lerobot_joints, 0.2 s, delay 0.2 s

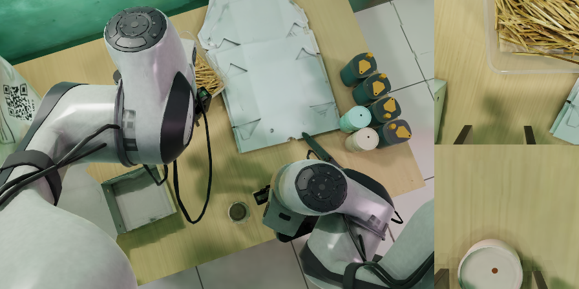R joints 25 8 4 -163 -16 174 -140, 303 -116 19, 3 1 -100, -9 100 0, 70. L joints -37 12 11 -122 -10 128 -40, 473 54 158, -13 -4 -99, 35 -94 0, 46. Camera 316 32 869, 15 -4 -99, -28 -96 0
{"right_j1.pos": 25.4, "right_j2.pos": 8.5, "right_j3.pos": 4.1, "right_j4.pos": -163.0, "right_j5.pos": -16.4, "right_j6.pos": 173.7, "right_j7.pos": -140.0, "right_grip.pos": 79, "left_j1.pos": -36.6, "left_j2.pos": 12.1, "left_j3.pos": 10.8, "left_j4.pos": -122.5, "left_j5.pos": -10.2, "left_j6.pos": 127.6, "left_j7.pos": -40.1, "left_grip.pos": 53}

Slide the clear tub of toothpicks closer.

{"right_j1.pos": 22.2, "right_j2.pos": -5.1, "right_j3.pos": 11.2, "right_j4.pos": -164.6, "right_j5.pos": -1.5, "right_j6.pos": 161.7, "right_j7.pos": -151.4, "right_grip.pos": 79, "left_j1.pos": -34.7, "left_j2.pos": 18.5, "left_j3.pos": 14.0, "left_j4.pos": -117.1, "left_j5.pos": -6.3, "left_j6.pos": 134.3, "left_j7.pos": -38.6, "left_grip.pos": 50}
